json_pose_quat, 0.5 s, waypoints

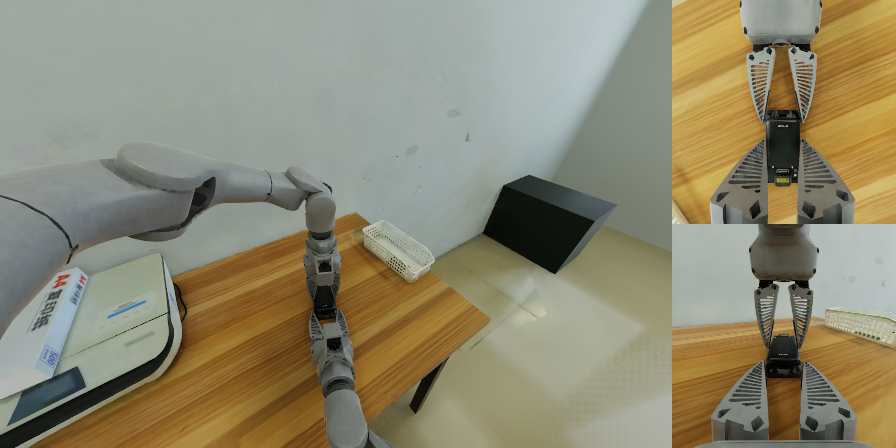R 494 51 16, 94 14 -31, 15 -99 0, 66. L 547 59 43, 0 0 -100, -14 99 0, 56. Base. Camera 53 27 666, 81 -1 -58, -1 -100 0
{"right": {"position": [0.494, 0.051, 0.016], "rotation": [0.043, -0.807, -0.060, -0.586], "gripper": 0.066}, "left": {"position": [0.547, 0.059, 0.043], "rotation": [0.000, 0.070, -0.998, 0.001], "gripper": 0.056}, "base": [0.000, 0.000, 0.000]}

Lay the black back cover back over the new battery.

{"right": {"rotation": [0.042, -0.808, -0.065, -0.584], "gripper": 0.025}, "left": {"position": [0.547, 0.058, 0.041], "rotation": [0.002, 0.069, -0.998, -0.001], "gripper": 0.069}}
